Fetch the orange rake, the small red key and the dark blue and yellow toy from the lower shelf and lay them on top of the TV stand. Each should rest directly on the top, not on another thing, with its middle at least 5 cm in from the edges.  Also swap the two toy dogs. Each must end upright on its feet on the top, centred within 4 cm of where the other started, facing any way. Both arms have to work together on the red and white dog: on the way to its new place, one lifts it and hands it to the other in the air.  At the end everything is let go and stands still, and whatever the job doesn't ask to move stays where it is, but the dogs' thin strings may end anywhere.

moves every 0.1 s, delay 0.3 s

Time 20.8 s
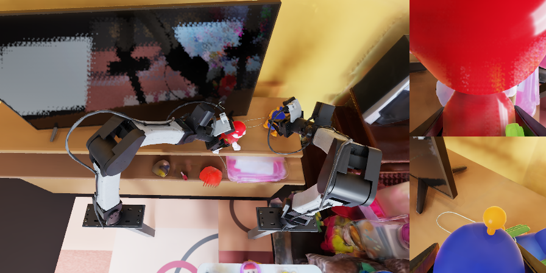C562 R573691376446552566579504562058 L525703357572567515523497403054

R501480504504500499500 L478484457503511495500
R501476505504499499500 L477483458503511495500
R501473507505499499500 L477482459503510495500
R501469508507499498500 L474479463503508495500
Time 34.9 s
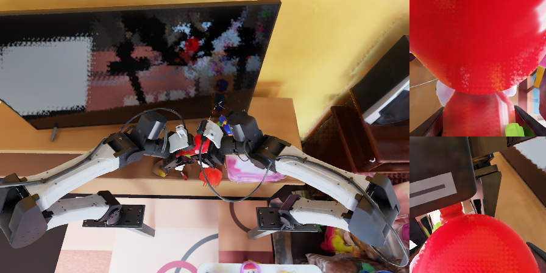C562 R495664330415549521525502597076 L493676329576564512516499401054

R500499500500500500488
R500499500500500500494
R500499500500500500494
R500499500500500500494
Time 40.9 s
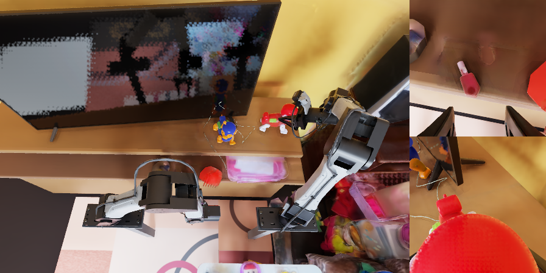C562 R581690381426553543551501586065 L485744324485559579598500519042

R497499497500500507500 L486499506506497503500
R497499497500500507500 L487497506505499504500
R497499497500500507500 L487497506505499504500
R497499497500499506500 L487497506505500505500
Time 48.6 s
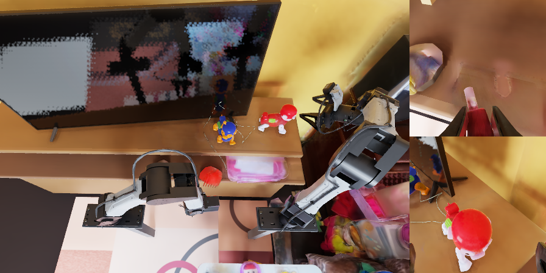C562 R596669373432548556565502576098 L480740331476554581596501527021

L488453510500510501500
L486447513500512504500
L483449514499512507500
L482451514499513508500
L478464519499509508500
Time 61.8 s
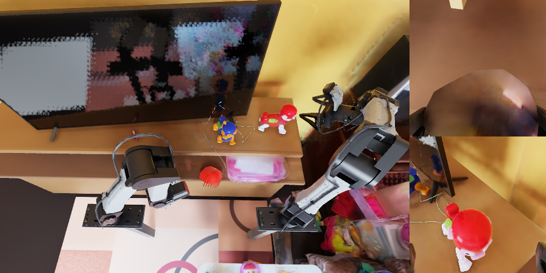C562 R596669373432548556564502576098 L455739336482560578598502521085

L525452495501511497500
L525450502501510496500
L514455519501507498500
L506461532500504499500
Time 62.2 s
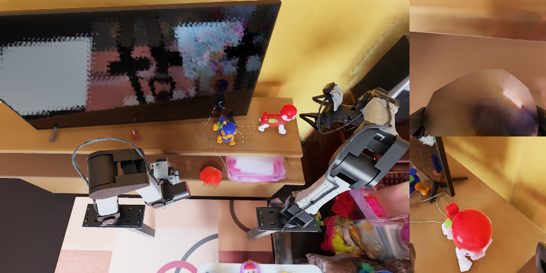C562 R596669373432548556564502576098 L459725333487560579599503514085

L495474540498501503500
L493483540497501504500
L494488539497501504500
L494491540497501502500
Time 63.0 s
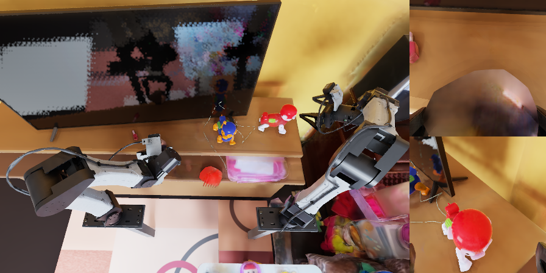C562 R596669373432548556564502576098 L454707351484559580598500520085

L499511529497502501500
L500509525497502500500
L504506521498503500500
L506507517498503499500
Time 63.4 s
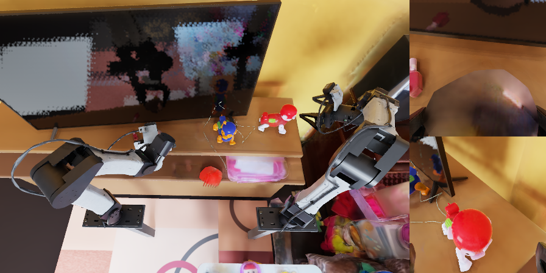C562 R596669373432548556564502576098 L449708362479559578597500525085

L507508515499503499500
L506509514
L506509513
L505508511
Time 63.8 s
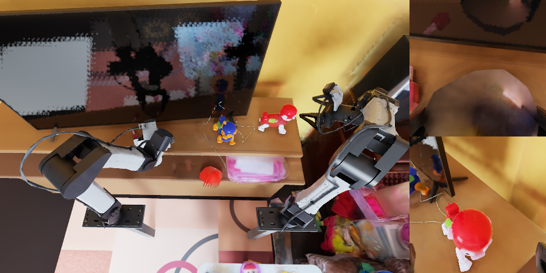C562 R596669373432548556564502576098 L448710365478560577597502526085

L505509510
L505510509
L505510508
L505508507498502499514
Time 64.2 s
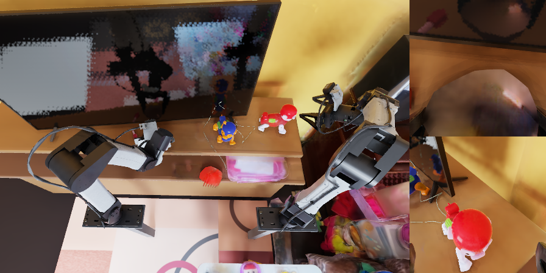C562 R596669373432548556564502576098 L448712367478559577597502526085

L505506506498502499513
L505505506498502499509
L505505506
L505505506
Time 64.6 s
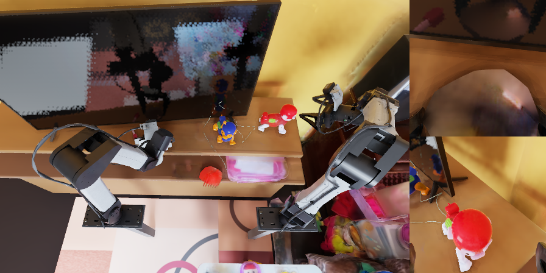C562 R596669373432548556564502576098 L448714368478559578597501526093

L504505505
L503504503
L503504501
L502504499
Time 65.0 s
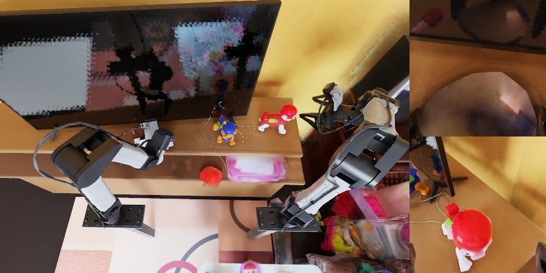C562 R596669373432548556564502576098 L448714369479559578597501526097

L501503499
L500503498
L500503498
L500503498
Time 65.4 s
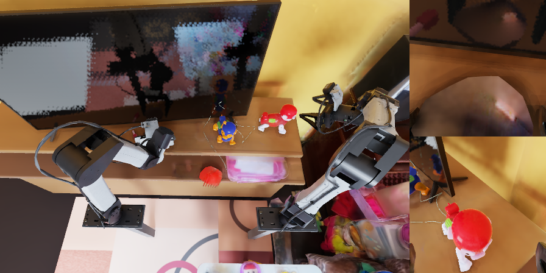C562 R596669373432548556564502576098 L449714370479559578597500526097

L500503498
L502487494
L503472490500500501500
L513470480504503500500
L525472477510506498500
L524479474512505498500
L516492469511503500500
L515496470513503500500
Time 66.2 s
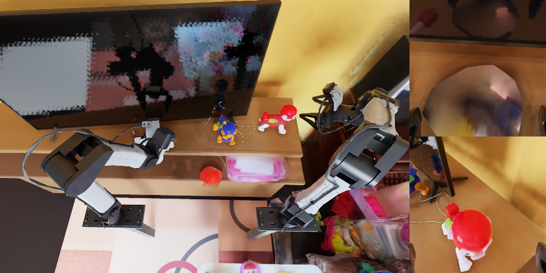C562 R596669373432548556564502576098 L452710365482562576598504519097

L517498469514503499500
L506499478510500500500
L504503478509499500494
L509503477511501499494
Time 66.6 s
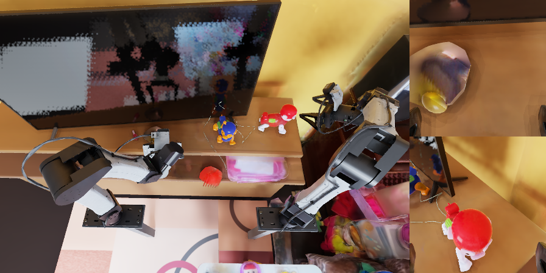C562 R596669373432548556564502576098 L463709355494556583600502506097

L516507471511504499495
L505504480509500500500
L505504482508500499494
L510505480508502497495
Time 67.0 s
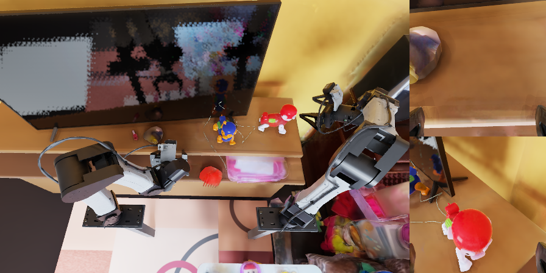C562 R596669373432548556564502576098 L470712347502550586600502496092

L517510475508505497500
L508505483507502498500
L509507486505502498495
L516508486503503496495
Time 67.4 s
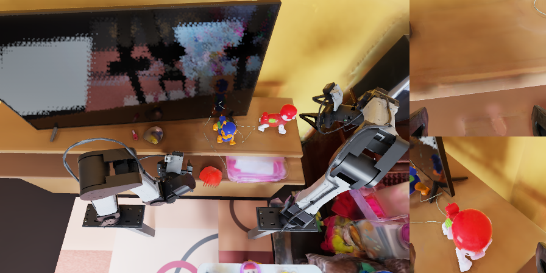C562 R596669373432548556564502576098 L477717340510547588599503487086

L523514483501506496500
L519506489502504494500
L521510490499504495500
L523516489497505497500
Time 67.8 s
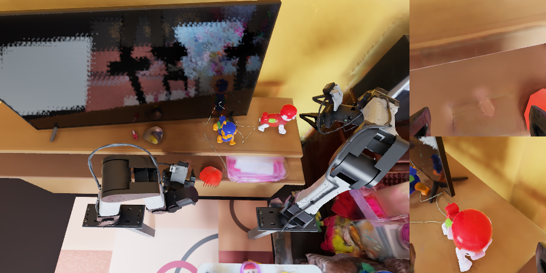C562 R596669373432548556564502576098 L481723333516547587598506479082

L530522486494507497500
L522514490496505496500
L523514488497503496500
L525515486498502496500
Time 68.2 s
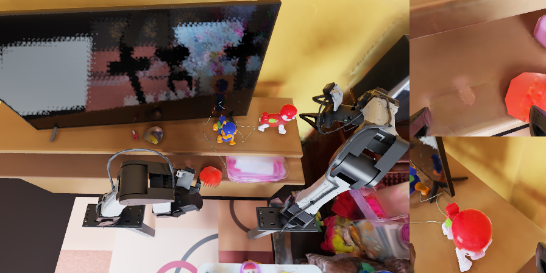C562 R596669373432548556564502576098 L488730330522551583596506471082

L527518485498502496500
L521513488499500496500
L516509490500498496500
L514505491501497495500
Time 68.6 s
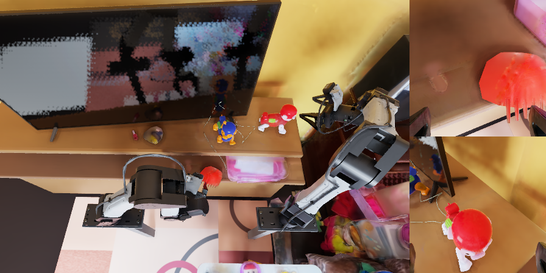C562 R596669373432548556564502576098 L495738325527555579593505465082

L513503492502496494500
L510501494502496494500
L508499496503495494500
L506497497503495495500
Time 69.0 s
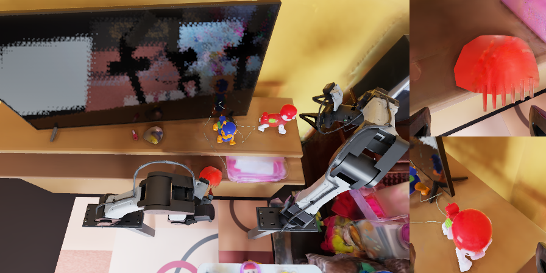C562 R596669373432548556564502576098 L501744321528558577593505462082

L506496497504495495500
L507495498504496495500
L507496498505496495500
L504494499505496495500
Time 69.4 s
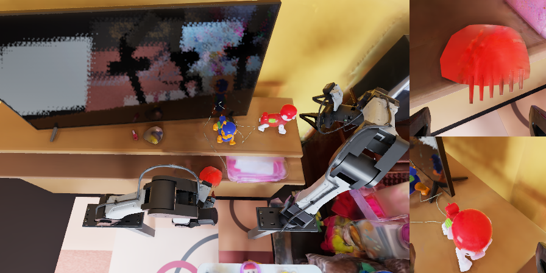C562 R596669373432548556564502576098 L503747319528559576593504463082

L501492500505496496500
L500490502505496496500
L501490502505496496500
L501490502505496495500
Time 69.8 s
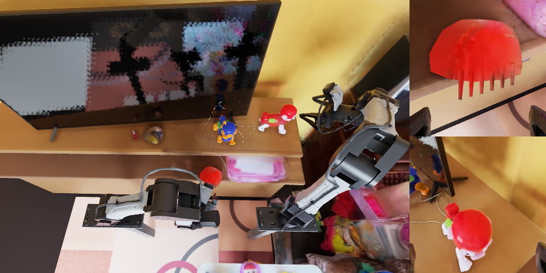C562 R596669373432548556564502576098 L505749318528559576593503463082

L501490502505496496500
L501491502504497496500
L501493502503498497500
L501495501
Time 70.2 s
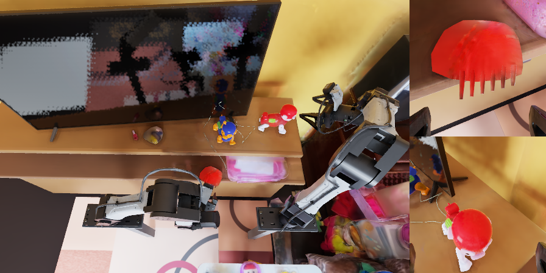C562 R596669373432548556564502576098 L505748318527558577593503464082

L502497501
L502498500
L502498500
hold
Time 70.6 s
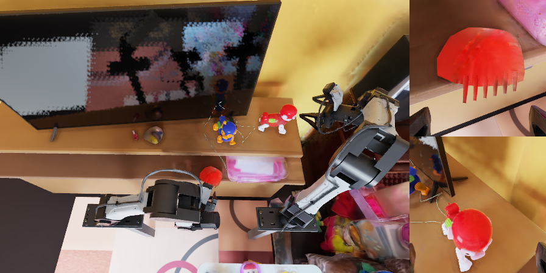C562 R596669373432548556564502576098 L504747318527555579594502467082

hold
L504504506
L506510512500499500500
L507516516
L504521521499499505500
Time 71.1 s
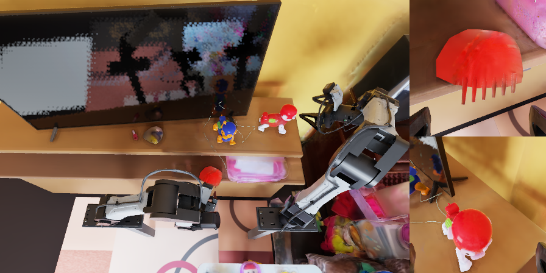C562 R596669373432548556564502576098 L505746318528554580594501467082

L502519519499500506500
L503517516498502505500
L501515509498503505500
L498516504498503505500
